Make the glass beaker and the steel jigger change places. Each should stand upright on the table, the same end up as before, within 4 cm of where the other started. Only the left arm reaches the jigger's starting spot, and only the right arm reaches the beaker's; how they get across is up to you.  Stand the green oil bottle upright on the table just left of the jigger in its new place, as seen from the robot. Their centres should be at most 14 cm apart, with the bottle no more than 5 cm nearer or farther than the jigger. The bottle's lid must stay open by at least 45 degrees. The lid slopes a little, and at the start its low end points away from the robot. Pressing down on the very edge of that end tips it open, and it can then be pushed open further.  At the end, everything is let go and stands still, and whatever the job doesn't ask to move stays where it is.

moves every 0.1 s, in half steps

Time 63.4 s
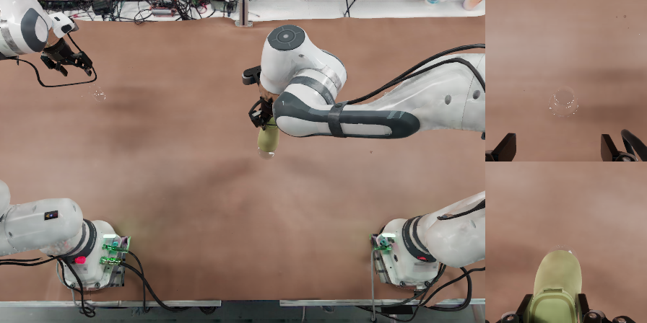C570 R518696354501600499593499536044e612590291 L345720416500600500600500502081e360596312

R563500538501504502490
R574494539503504503490
R587490541505504503490
R573486532505504503490
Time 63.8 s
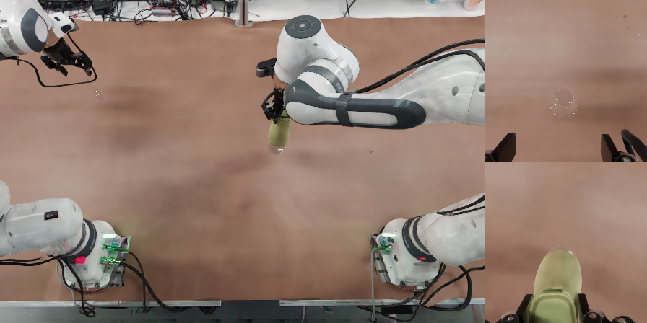C570 R528697361501600497594500534044e614589290 L345720416500600500600500502081e360596312

R573486532507504502490
R576488532505504503490
R581492538505504503490
R569492533505504503490
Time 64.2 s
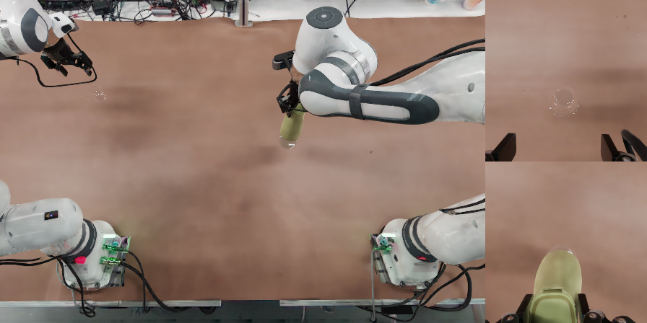C570 R539697366502600497595499532044e618588288 L345720416500600500600500502081e360596312

R571492536505504503490
R574492536505504503490
R581492541505504503490
R567492534507504502490
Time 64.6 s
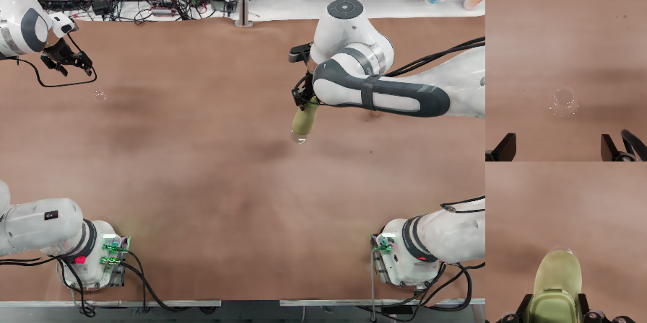C570 R550697372501600497595500530044e620587286 L345720416500600500600500502081e360596312

R570492534507504502490
R573492534507504502490
R580492539507504502490
R567492534505504503490
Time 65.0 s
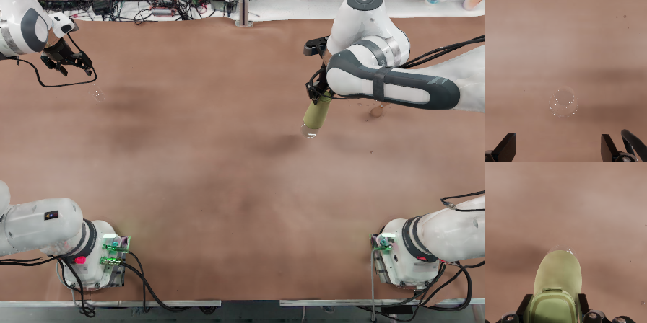C570 R560697377501600497596499528044e622587285 L345720416500600500600500502081e360596312

R570492534505504503490
R573492537505504503490
R581492541507504502490
R566492532507504502490
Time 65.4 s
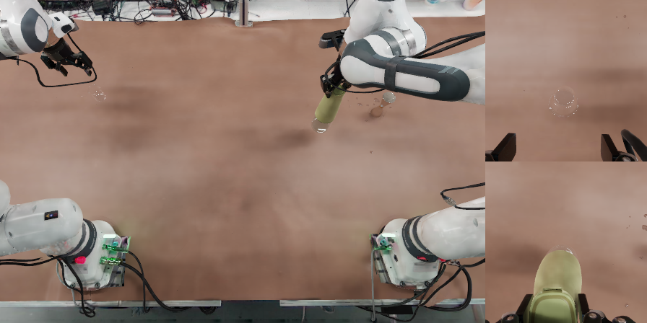C570 R571697383501600497596500526044e624587286 L345720416500600500600500502081e360596312

R567492534507504502490
R571492536507504502490
R581492541507504502490
R567492534506502500490
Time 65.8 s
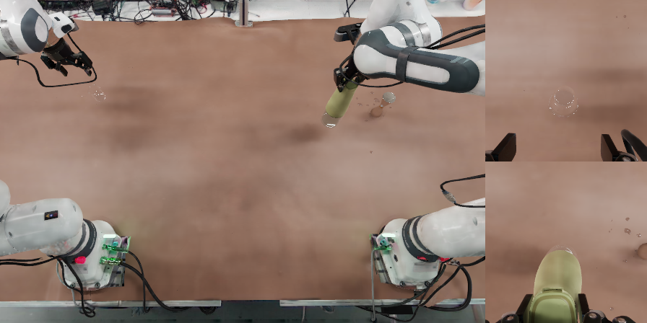C570 R582697388500600497597501524044e625587286 L345720416500600500600500502081e360596312

R571494536506502500490
R571494538506502500490
R579496545507504499490
R564496539507502499490
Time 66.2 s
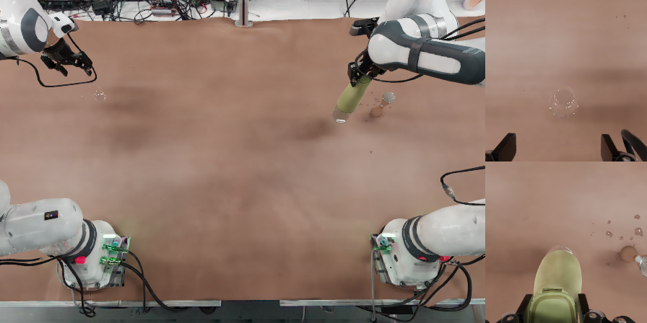C570 R592696393499600498597501522044e627587287 L345720416500600500600500502081e360596312

R565508541506502498490
R567520545506502498490
R573532550504504499490
R562550546
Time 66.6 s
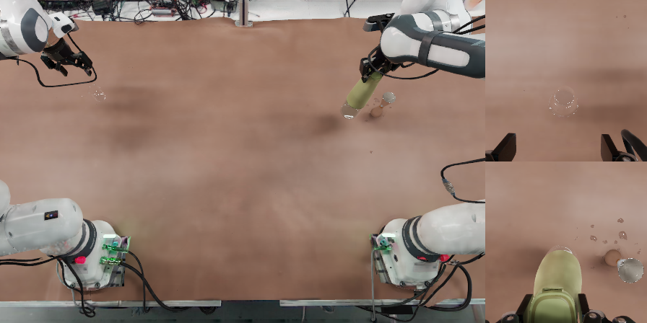C570 R602698397499600499598502520044e628587288 L345720416500600500600500502081e360596312

R544562538
R522560528
R507550520
R500540516
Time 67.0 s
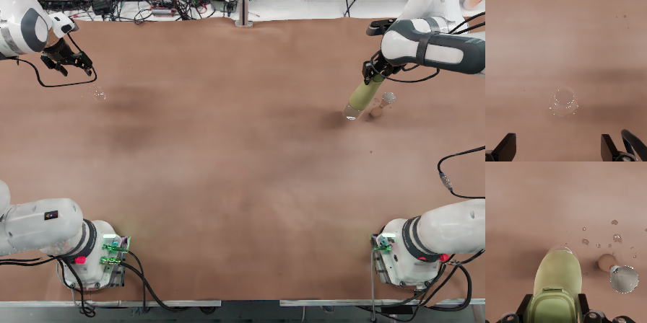C570 R606705400498600498598502519044e628588293 L345720416500600500600500502081e360596312

R502532514505498496490
R502522511505498496490
R502516511505498496490
R502510511505498496521
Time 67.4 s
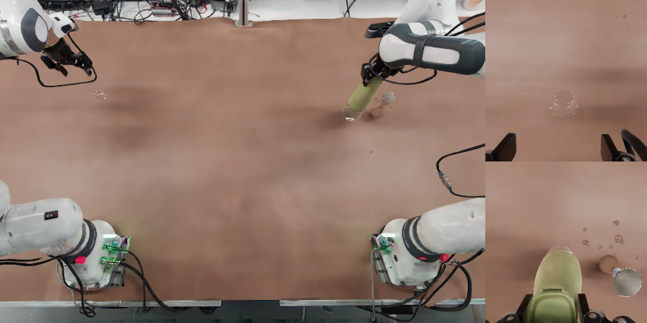C570 R606707400498600498598502519044e627588295 L345720416500600500600500502081e360596312

R502510511505498496521
R502510511505498496521
R502510511505498496513
R502512509503498495500
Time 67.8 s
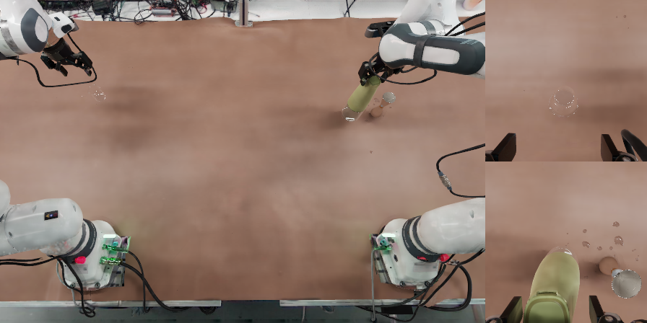C570 R606707400498600499598502519065e627588295 L345720416500600500600500502081e360596312

R502512509
R504512507
R504512507
R504512507
R504512507
R504512507
R504512507
R502490506
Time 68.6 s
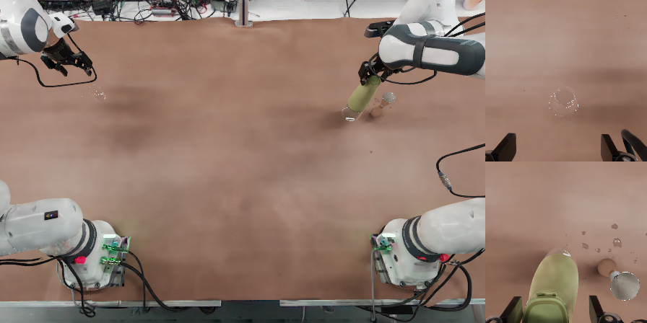C570 R606707401499600500598501520065e627588295 L345720416500600500600500502081e360596312

R501468504
R503442500
R503422495
R508412479
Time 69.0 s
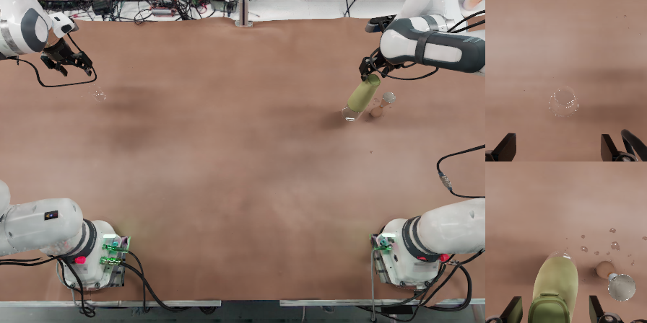C570 R606702403499600501598501521065e628588293 L345720416500600500600500502081e360596312

R509408468
R510432469
R509456474
R507476481
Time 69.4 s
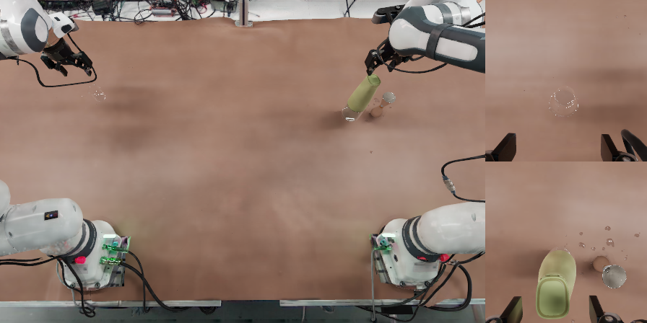C570 R606693401499600502598500521065e628587288 L345720416500600500600500502081e360596312

R507490483
R507494483
R507494483
R507494483
R507494483
R507494483
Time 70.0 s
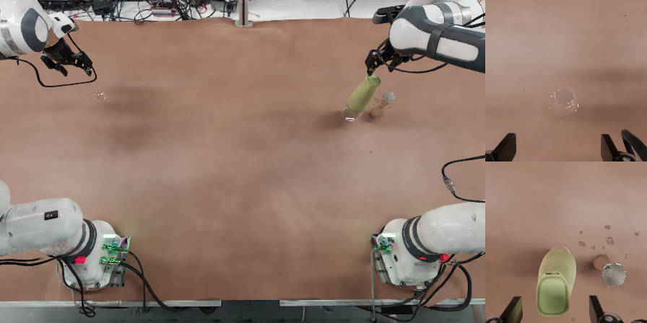C570 R606693400499600501598500521065e628587288 L345720416500600500600500502081e360596312

R507492486
R505492490
R505492493
R503494495
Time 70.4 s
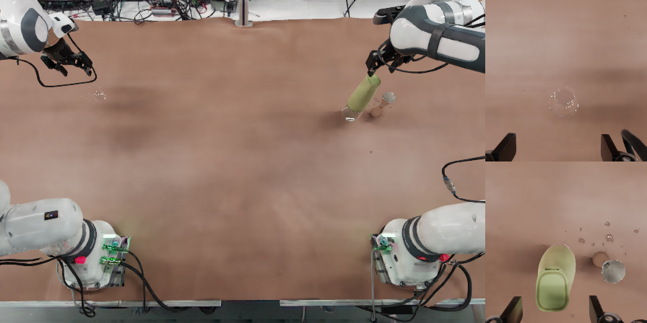C570 R606693399500600500598500521065e628587287 L345720416500600500600500502081e360596312

R505494496
R503496497
R503496497
R503496497
R502498496
R502498496
R502498496
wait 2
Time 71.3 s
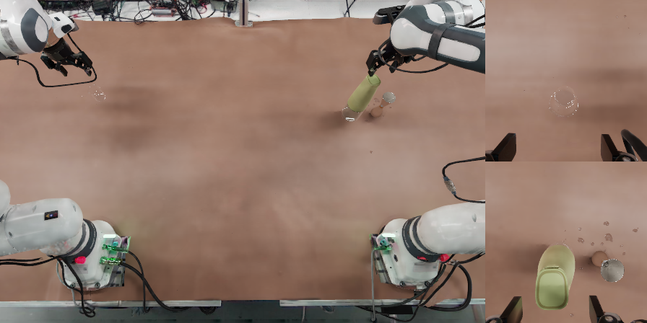C570 R607692399500600500598500520065e629586287 L345720416500600500600500502081e360596312

hold
hold
hold
hold
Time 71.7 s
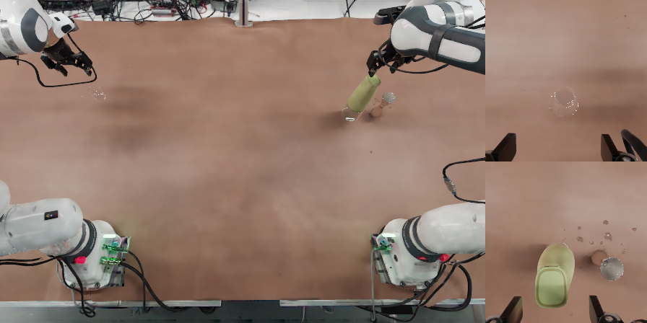C570 R607692398501600500598499520065e629586286 L345720416500600500600500502081e360596312

hold
hold
R493506514500500500460
R488510526500500500460
R485516537500500500460
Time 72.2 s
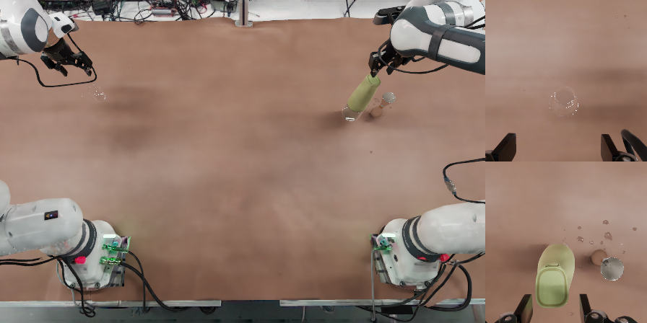C570 R606692398501600500598499520039e628586286 L345720416500600500600500502081e360596312

R481520548500500500460
R483520550500500503469
R483528553500500503480
R484534551500500503494
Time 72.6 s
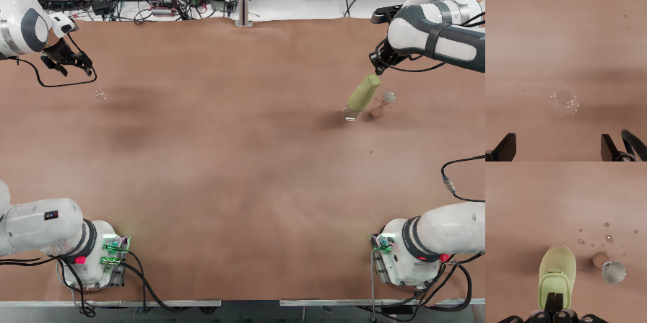C570 R605693400501600500598499520000e628587288 L345720416500600500600500502081e360596312

R484532549
R485532543
R486532539
R488530535
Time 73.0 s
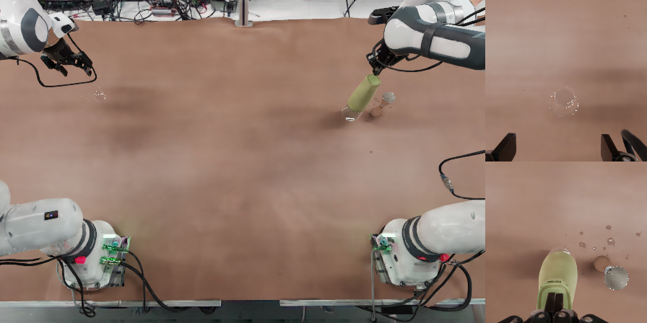C570 R605696402501600499598499520000e628587291 L345720416500600500600500502081e360596312

R489530533
R488532532
R490532531
R490528528
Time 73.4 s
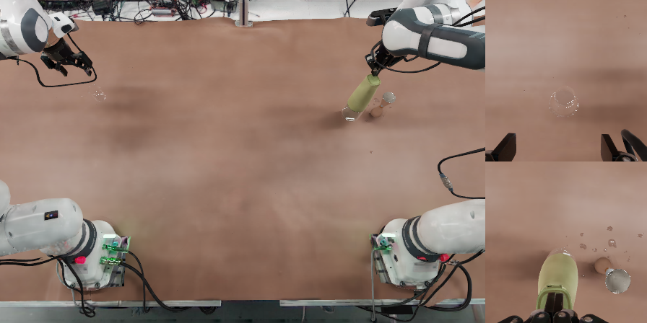C570 R605698403501600499598500520000e627588293 L345720416500600500600500502081e360596312

R490524528
R491520526
R491518526
R490518525
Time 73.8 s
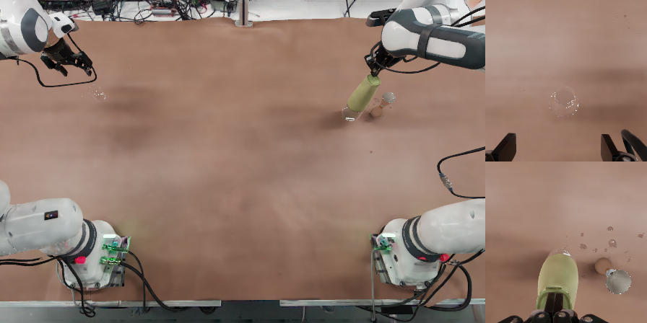C570 R605698403501600499598500520000e627588293 L345720416500600500600500502081e360596312

R490518525
R491516524
R492514521
R492510521
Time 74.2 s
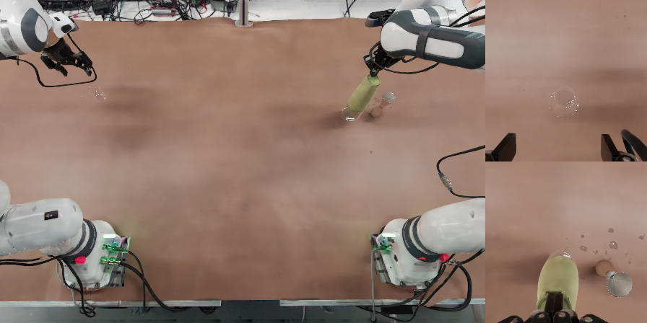C570 R605700404500600500598500520000e627588294 L345720416500600500600500502081e360596312

R492510521
R493508519
R493508519
R493508519
R493508519
R493508519
R492508518
R493508514
R495506510
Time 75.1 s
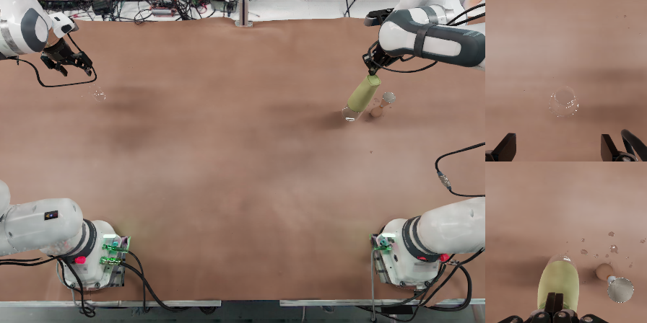C570 R604701405500600500598500520000e627588296 L345720416500600500600500502081e360596312

R495502504
R496500501
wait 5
R496504501
R496510501
R496514501
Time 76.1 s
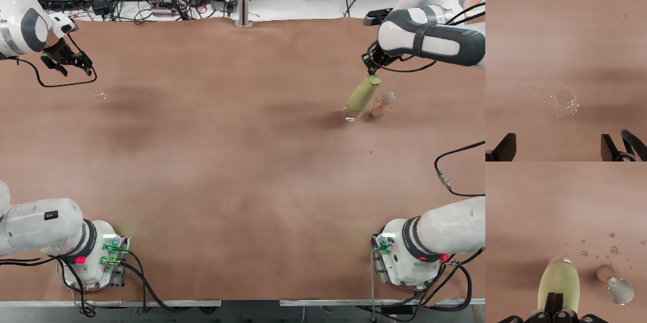C570 R604701406500600500598500520000e627589297 L345720416500600500600500502081e360596312

R496518498
R496516498
R497512497
R498508494
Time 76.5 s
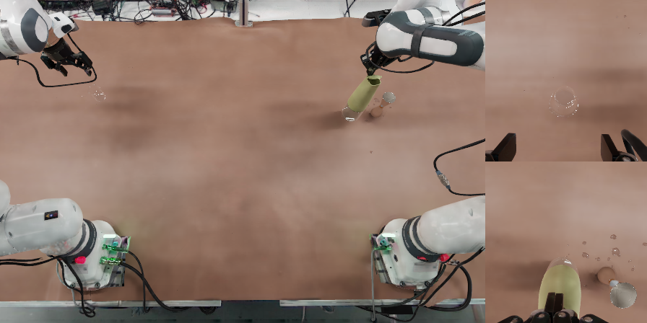C570 R603702407500600500598500520000e627589298 L345720416500600500600500502081e360596312

R499506496
R500506494
R500506494
R500506494
R500506494
R500506494
R500506494
R500504494
R500504494
R500504494
R500504494
R500504494
R500504494
R500504494
R500482497
R500462497
R502438499
R502416499
R505404482
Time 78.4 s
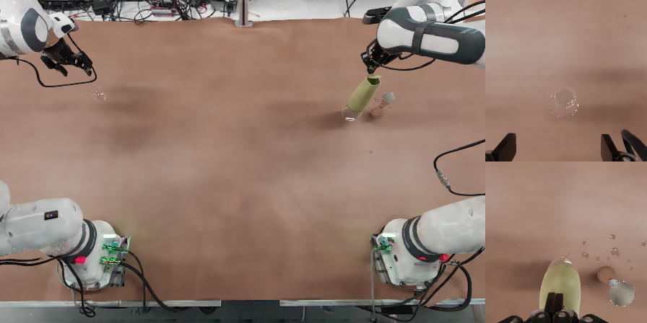C570 R603699407500600500598500520000e627589297 L345720416500600500600500502081e360596312

R509404462
R514424434
R518444415
R519468401
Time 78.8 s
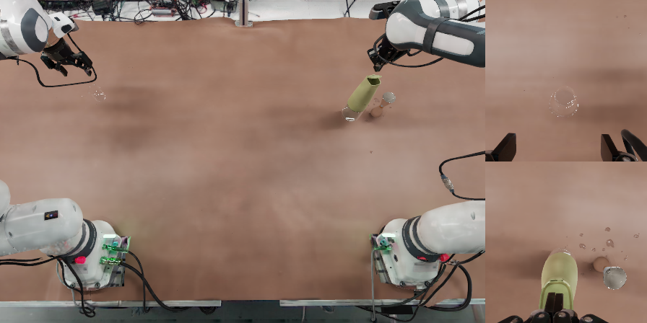C570 R605692401501600500598499520000e628587289 L345720416500600500600500502081e360596312

R521482396
R515500417
R508514442
R500524470
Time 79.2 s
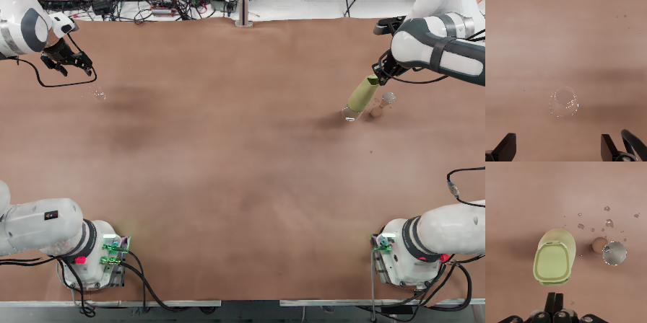C570 R607695390502600498598498520000e629586281 L345720416500600500600500502081e360596312

R496530490
R492516509
R489502523
R488488535
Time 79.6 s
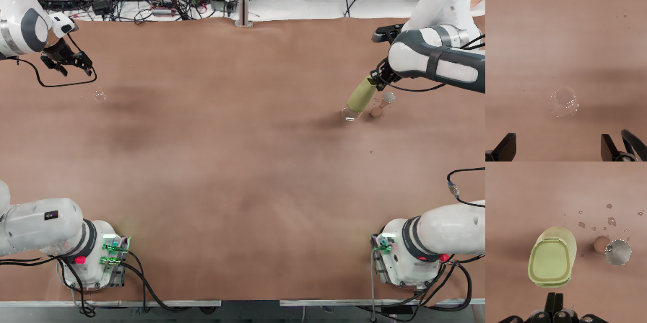C570 R608699390502600499598499520000e629586281 L345720416500600500600500502081e360596312

R485480540
R484476546
R484474549
R486476547
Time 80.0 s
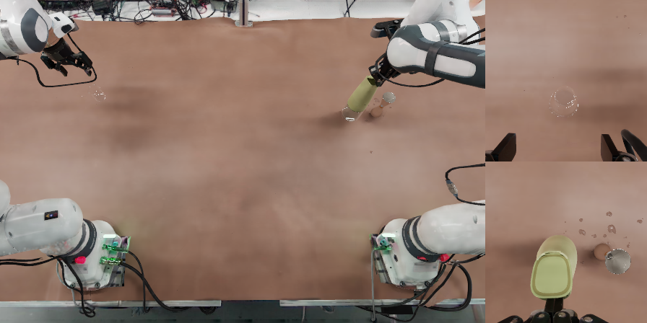C570 R607698394501600501598499520000e629586284 L345720416500600500600500502081e360596312

R486480544
R487480543
R489480542
R489480533
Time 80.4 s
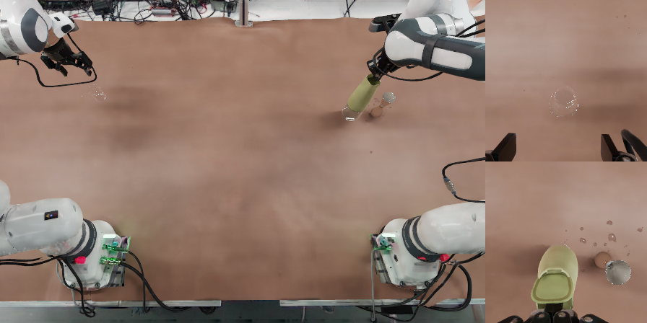C570 R605698398501600501598499520000e628587287 L345720416500600500600500502081e360596312

R491482524
R497474503
R499464487
R503448476
